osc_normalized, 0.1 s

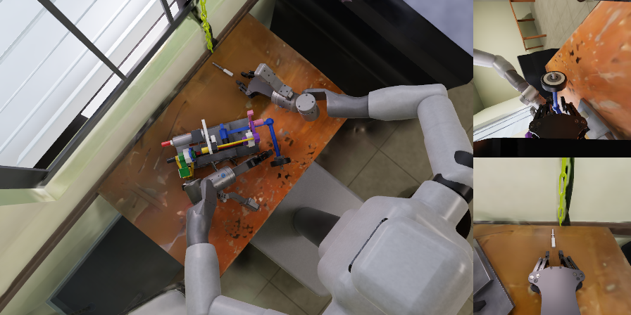R 558 -208 33, 88 11 -45, 11 -99 -3, 25. L 342 -61 77, -33 -87 -35, 24 28 -93, 28. Camera 368 78 1330, 3 -6 -100, -78 -62 1

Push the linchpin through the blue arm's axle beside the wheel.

[0.010, 0.005, -0.016, -0.005, 0.000, 0.004, 0.35, 0.000, 0.000, 0.000, 0.000, 0.000, 0.000, 0.21]
